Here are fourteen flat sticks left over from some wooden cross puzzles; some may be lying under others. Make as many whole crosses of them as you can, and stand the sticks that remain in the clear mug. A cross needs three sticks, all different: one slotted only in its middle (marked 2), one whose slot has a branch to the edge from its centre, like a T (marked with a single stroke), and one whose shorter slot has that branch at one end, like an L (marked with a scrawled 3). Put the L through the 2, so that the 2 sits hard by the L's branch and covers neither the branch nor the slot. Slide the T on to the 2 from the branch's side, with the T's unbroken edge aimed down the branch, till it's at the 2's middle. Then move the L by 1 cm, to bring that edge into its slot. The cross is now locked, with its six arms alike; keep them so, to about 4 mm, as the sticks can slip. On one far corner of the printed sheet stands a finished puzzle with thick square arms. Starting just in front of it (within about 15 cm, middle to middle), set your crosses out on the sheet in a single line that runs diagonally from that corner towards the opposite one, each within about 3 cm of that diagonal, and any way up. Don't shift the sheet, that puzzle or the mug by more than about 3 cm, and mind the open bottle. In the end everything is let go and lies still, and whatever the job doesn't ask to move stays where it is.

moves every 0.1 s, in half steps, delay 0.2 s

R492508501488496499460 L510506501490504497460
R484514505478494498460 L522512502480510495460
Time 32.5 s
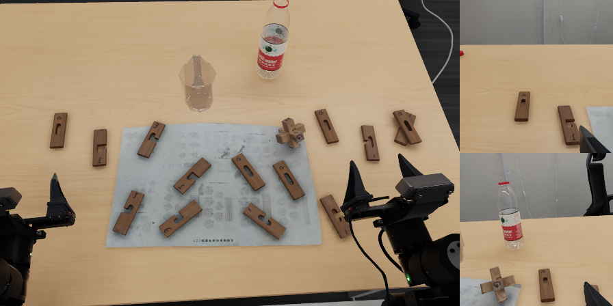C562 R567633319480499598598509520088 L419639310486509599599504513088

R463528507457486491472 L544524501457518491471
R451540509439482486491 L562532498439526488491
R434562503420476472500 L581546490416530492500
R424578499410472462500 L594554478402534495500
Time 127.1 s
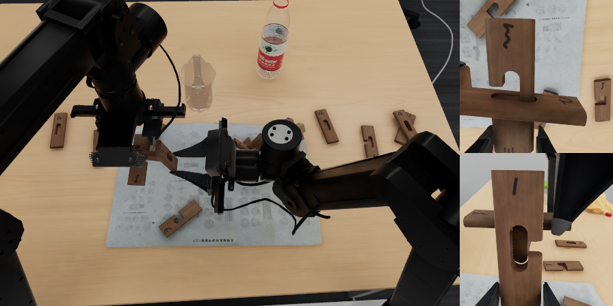C562 R478643320400501502502484599028 L467633327507600494400507504028

R486496503
R490498505
R496500506
R498500504
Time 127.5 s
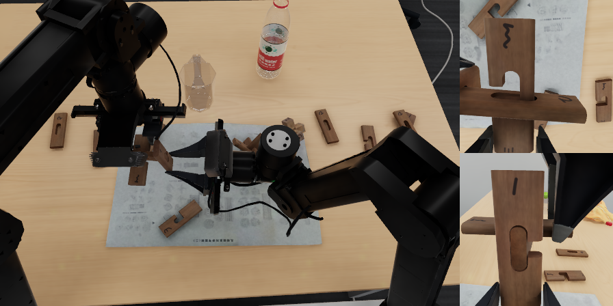C562 R477642320400498502502484599028 L467633326507600494400508504028

R498500504
R498500504
R498498504
hold
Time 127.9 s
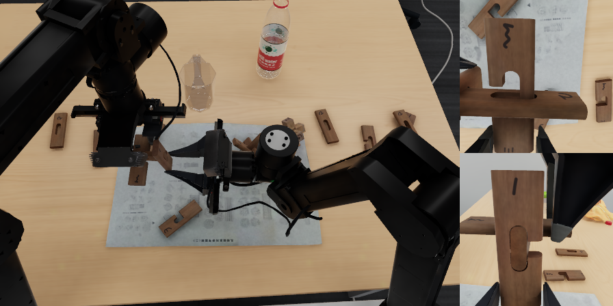C562 R477642320400498503503484599028 L467633326507600494400508504028

hold
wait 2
R494500500498500500490
R488500499496498500490
R484502499494498500490
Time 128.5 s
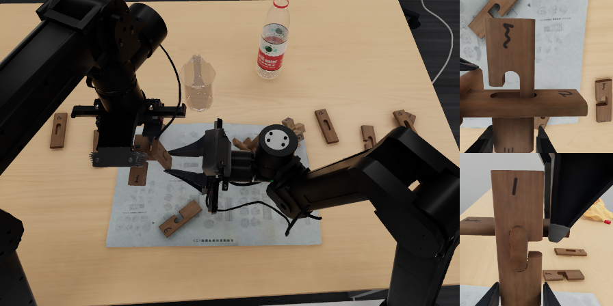C562 R476642321400498503503485599028 L467633326507600494400508504028

R484504501
R484504501
R486502501
R492502501
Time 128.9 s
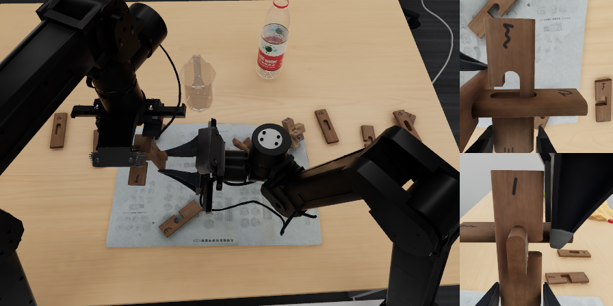C562 R473643321400499502503488599028 L467633326507600494400508504028

R494502502
R492502501
R490502505502500500490
R487500507
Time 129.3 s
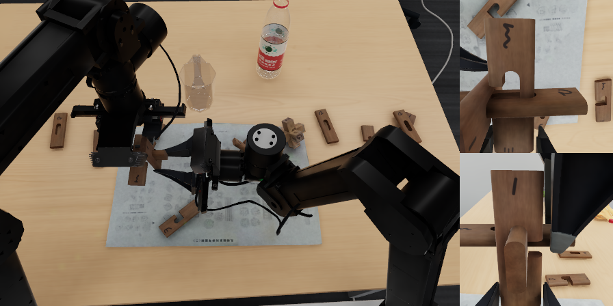C562 R471643321400499502503488599028 L467633326507600494400507504028

R488502505
R486504503502498502490
R486504503
R486504501500500504490
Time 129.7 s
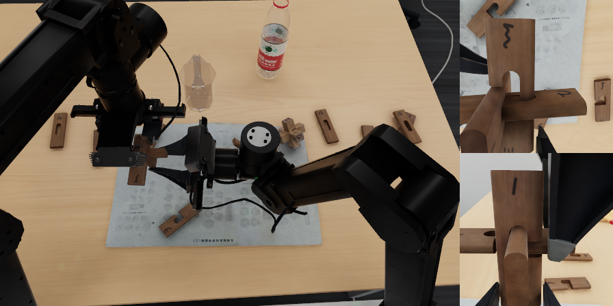C562 R469643321400498502502487599028 L467633327507600494400507504028

R486504501
R492502499
hold
hold
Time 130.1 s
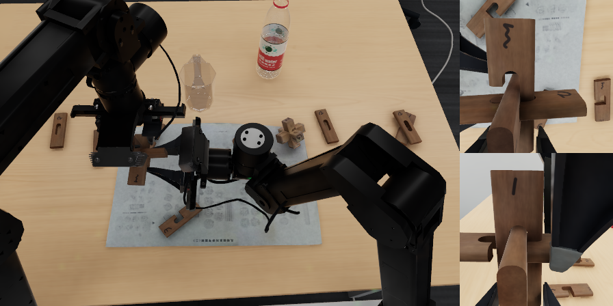C562 R466643321400496501502487599028 L466633326507600494400507504028

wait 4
R500502500500502504490 L504500506
R498502500499502508490 L503500512
R498502498500502506490 L503500512
R500502494 L503502512
R501502492 L503500516
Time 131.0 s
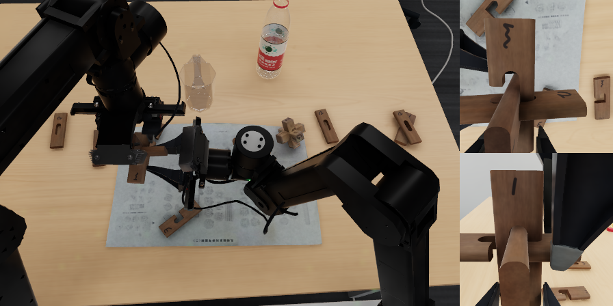C562 R466643323400493504505487599028 L467633328507600494400507505028

R499504492 L503500516
R499504492 L501502510
R499504492 L502502504
R498504494 L502502504
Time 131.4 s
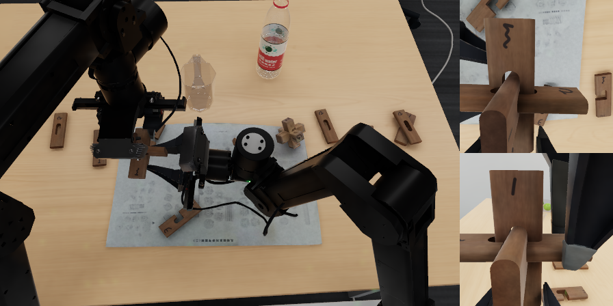C562 R466643323400492505506487599028 L467633329507600493400507505028

R500502496 L502502504
R500502496 L502502504
L502502504
L500502504
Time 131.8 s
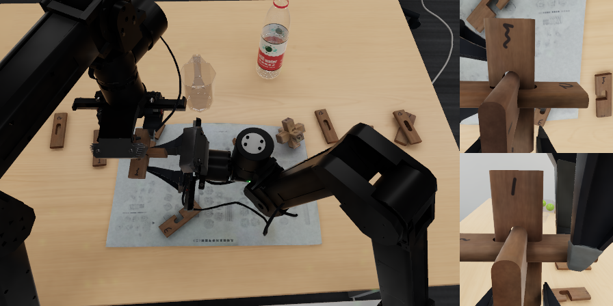C562 R466643322400492503504487599028 L467633329507600493400507505028

L500502504
hold
hold
hold
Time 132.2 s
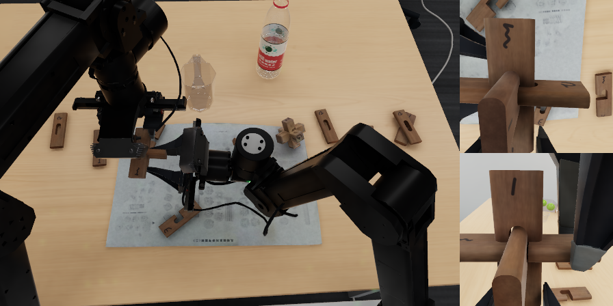C562 R466643322400493503504487599028 L467633330507600493400507505028

hold
R500500500500500502519
R500500500500500502519
R510500499500500502516
R524492508 L494500496
R540494499 L492500493498488504490
R551490488 L492502495498478506490
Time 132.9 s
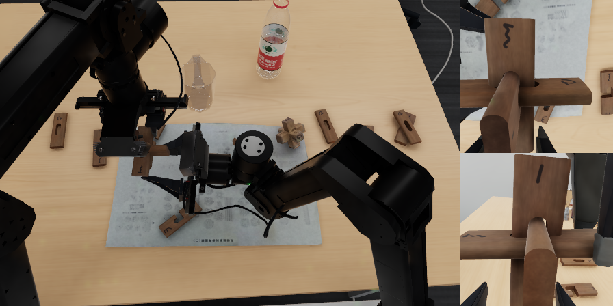C562 R467646320400494502503489599046 L468633331509599494401509505028

R551490459504502504500 L492502495494454506490
R546490443504504504500 L494500494493434508490
R537490456506510502500 L495504492489412509490
R531492482506518500500 L493506489487398509490
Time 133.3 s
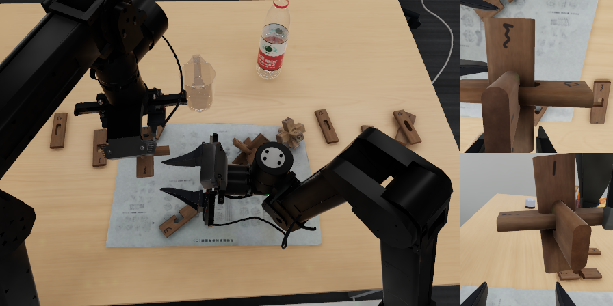C562 R476647314400495501502490600046 L467634330508600494401507486028

R535494545504530494500 L493506487487390511490
R540496587503538490500 L495504488487388511490
R555500626499544486500 L495502490489388511490
R563504639499544482500 L495502488489388513490
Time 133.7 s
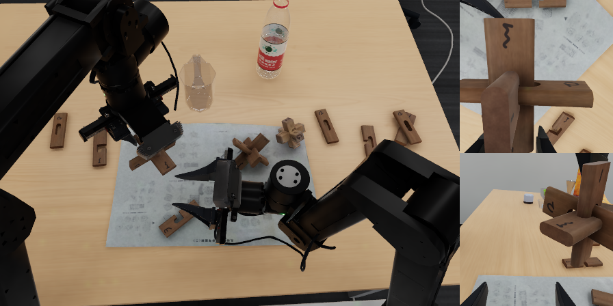C562 R483647314401499513513490599046 L466635329506599491434498425028

R577502638497544482500 L495502488489388513490
R585500632495542480500 L495502488489388513490
R596498621495542480500 L495502488489388513490
R604496616495542480500 L497502488491388513490
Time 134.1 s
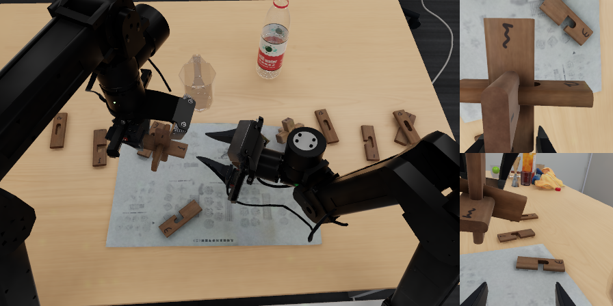C562 R496649338408512538537490593046 L466636327505599489498489401028

R615496602493540481500 L497502488491388515490
R622492597493540481500 L497500488491388515490
R629494583491540479500 L497500488491388515490
R633498573489540479500 L497502488491388517490
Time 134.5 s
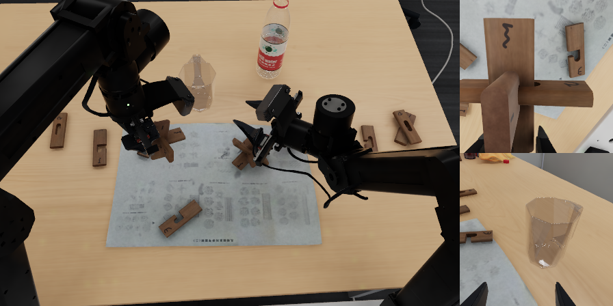C562 R516649357422525557557490582046 L466637325505599487562487423028

R640506560483538479500 L499500490493388518490
R645514552481538479500 L499500490493390518490
R646522536477536480500 L513508491489400509490
R649526524475536480500 L527514492486410501490
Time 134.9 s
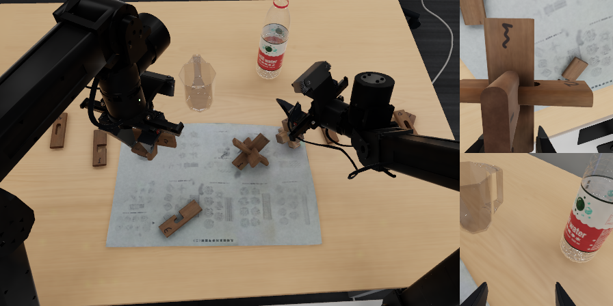C562 R538650367438539568571490570046 L466638324504599485596492473028

R650524508471534482500 L561526494481434481490
R651520496471534482500 L586534496477452462490
R648518480469532484500 L615540496474474440490
R647516468469532486500 L629534497475488428490
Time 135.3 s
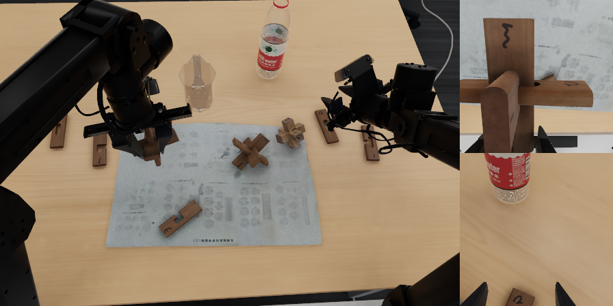C562 R568656369461560570585494553046 L475643322521595478595485527028

R642512454467532488500 L612532498479496430490
R640508442467532490500 L592534496484498439490
R619504436468528492500 L556536498491500461490
R603500437472524494500 L534538500496500476490
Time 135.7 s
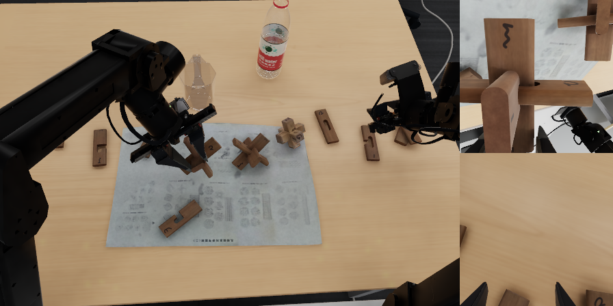C562 R591660363476574563593498538046 L493649321555577468582457537028

R572496451480516497500 L516530499499502488490
R551494463486510497500 L508524499500502494490
R527494482494506496500 L504510498
R516494495 L504502498
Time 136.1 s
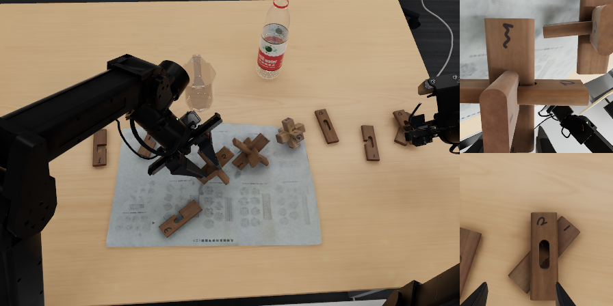C562 R607660352485584552597502525046 L498657321565569466576448539028

R514494501 L504498496
R512494501 L504498496
R512492501 L504498496
R512492501 L502498496
R510494503 L502498496
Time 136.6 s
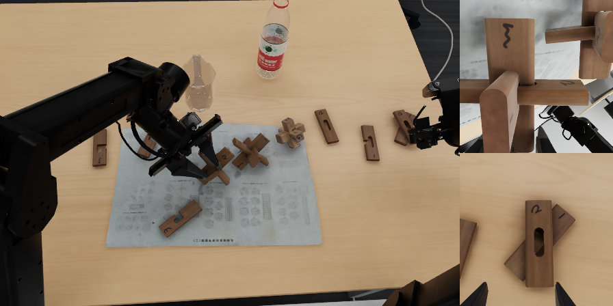C562 R608660350486585550597502524046 L498657322565568467576447539028

R506496502
R504496502
R502498502
R502498502
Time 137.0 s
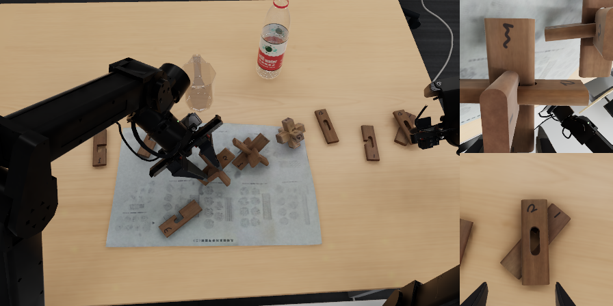C562 R609660350487585550597501523046 L498657321565568466575447539028

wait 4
L500506500
L500512500
L500512502
L500514502
